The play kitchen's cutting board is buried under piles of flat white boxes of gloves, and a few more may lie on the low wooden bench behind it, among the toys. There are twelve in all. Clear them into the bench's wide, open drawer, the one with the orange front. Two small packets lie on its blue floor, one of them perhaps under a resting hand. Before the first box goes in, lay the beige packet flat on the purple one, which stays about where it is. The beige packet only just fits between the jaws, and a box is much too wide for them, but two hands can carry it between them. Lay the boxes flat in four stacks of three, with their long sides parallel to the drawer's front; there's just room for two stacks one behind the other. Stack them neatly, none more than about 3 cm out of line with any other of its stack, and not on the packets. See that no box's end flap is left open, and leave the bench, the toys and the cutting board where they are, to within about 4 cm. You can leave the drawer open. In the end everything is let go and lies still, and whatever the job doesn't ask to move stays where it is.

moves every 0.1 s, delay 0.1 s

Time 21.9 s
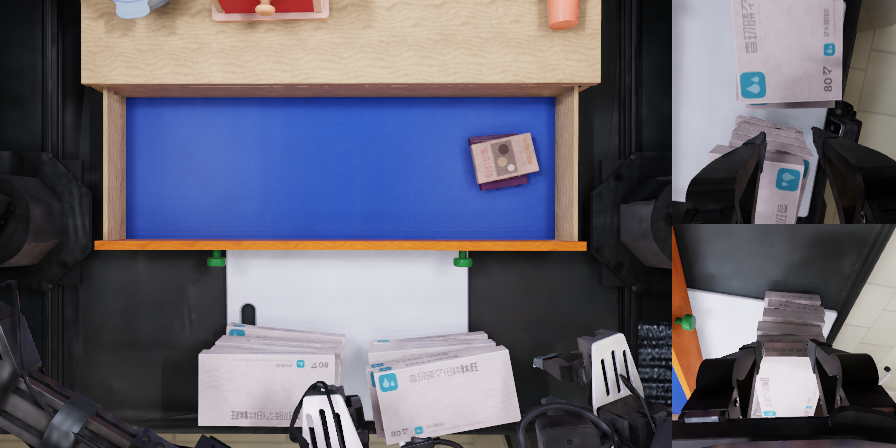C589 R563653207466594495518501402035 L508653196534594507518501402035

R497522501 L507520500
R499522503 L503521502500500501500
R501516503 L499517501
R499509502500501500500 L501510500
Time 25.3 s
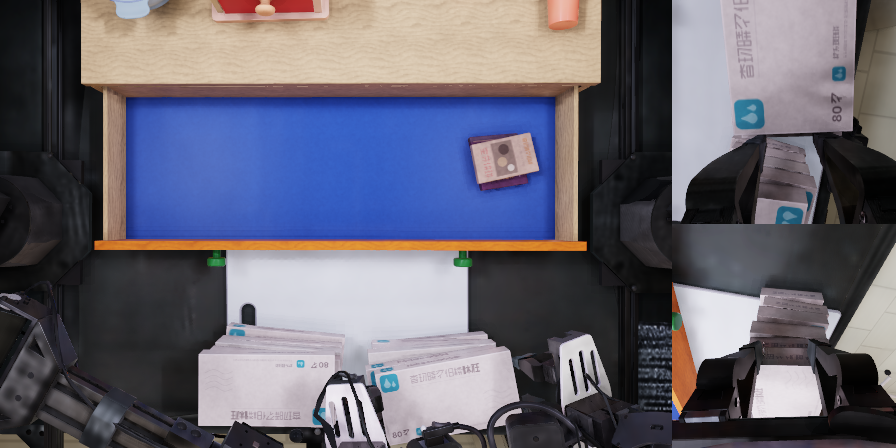C589 R558659206467594495519502402035 L514659197533594507518501402035

R489471519498505503500 L504469533499497496500
R487478531498506503500 L501472545499498496500
R486483536499507502500 L498478551500497497500
R485488538499507503500 L497485554500498497500
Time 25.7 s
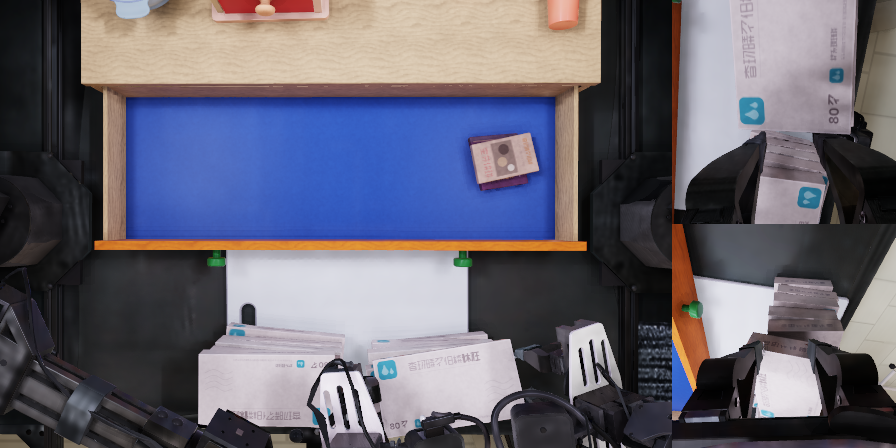C589 R556651211466594496515501401035 L512652203534594507518501402035

R484492539499506503500 L496489555500499497500
R484494538498506503500 L496491555499499497500
R484497539498506503500 L495493554499499496500
R484498539498506504500 L495496555499499496500
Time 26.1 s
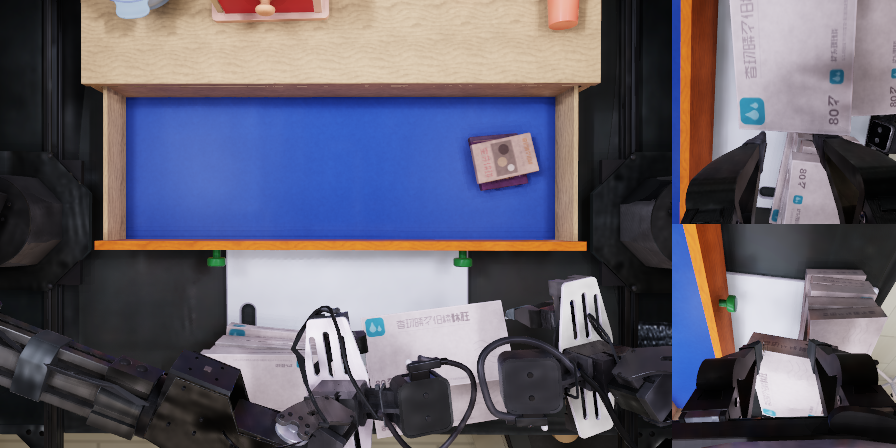C589 R552649224466594497511501401035 L508651217533594506514501401035

R485499537499506504500 L496496551499498496500
R485503536499505503500 L495498550499499496500
R483506537499505503500 L494501548499500496500
R485507534498505502500 L495502545499500496500
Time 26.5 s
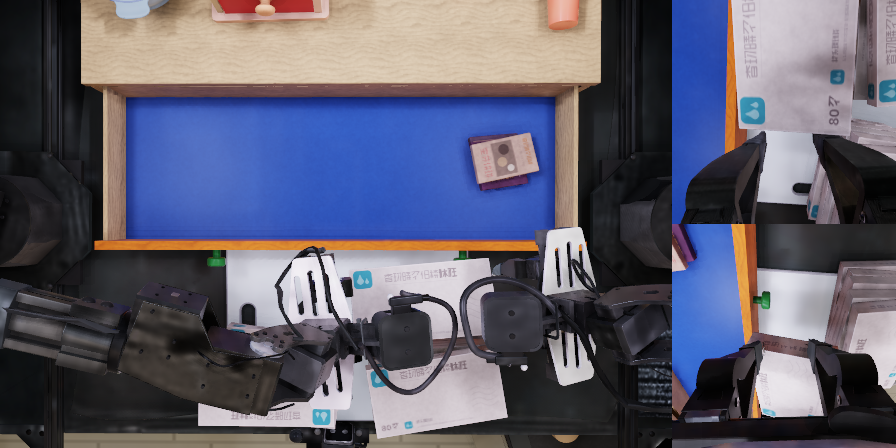C589 R549651236466594498507501400035 L504652231534594505511501401035

R485508534498505502500 L495503543499499496500
R484509534498505503500 L494505542498500496500
R485508530498505503500 L494504537498500496500
R485509531499505503500 L494505536498501496500
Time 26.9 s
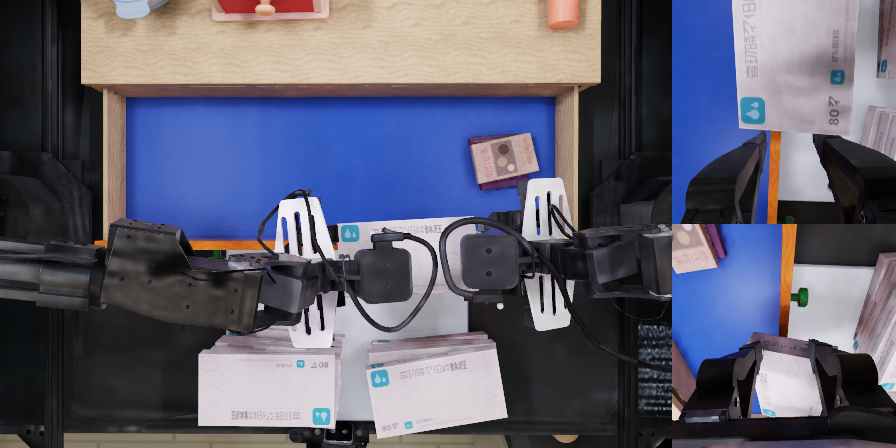C589 R545654248466594499504500400035 L500655245534594504509501400035

R485511532499504503500 L493507535498502496500
R486510530499503503500 L494506531498501497500
R488515526499503502500 L495514527498501498500
R488520523499503502500 L495521523499502498500
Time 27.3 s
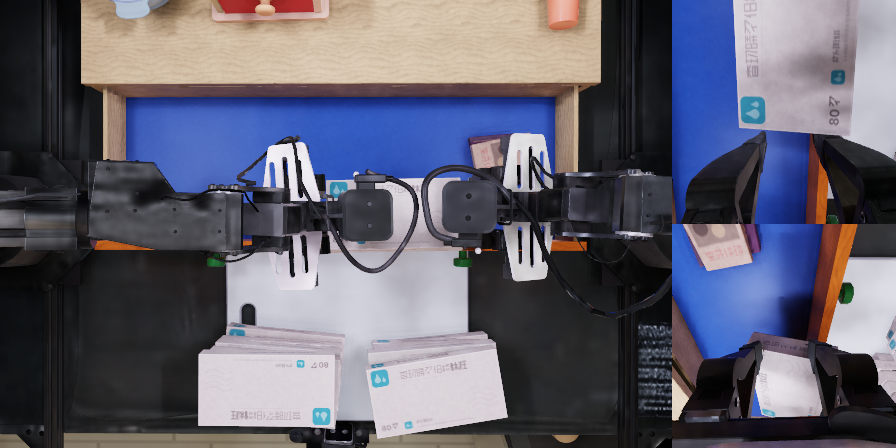C589 R541658260466594500501501400035 L497659258534594502506500400035

R489522520499502502500 L495524519499503498500
R492515514499502503500 L497518512498502498500
R495516508499502502500 L499519506
R496516504 L500520501498501499500
